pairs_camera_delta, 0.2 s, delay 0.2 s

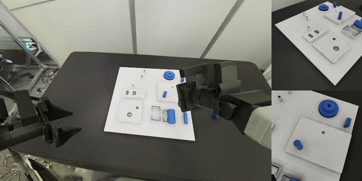R 201 54 466, -10 -8 99, 97 -25 8, 43. L -223 113 409, 68 -20 71, 65 61 -45, 74. Camera 515, -4 -54 -84

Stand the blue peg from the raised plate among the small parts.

R: position x=-35 y=-24 z=-3 rotation rx=-1.0 ry=-0.7 rz=+0.2 grip=-1 | L: position x=+0 y=+0 z=+0 rotation rx=+0.0 ry=-0.1 rz=-0.1
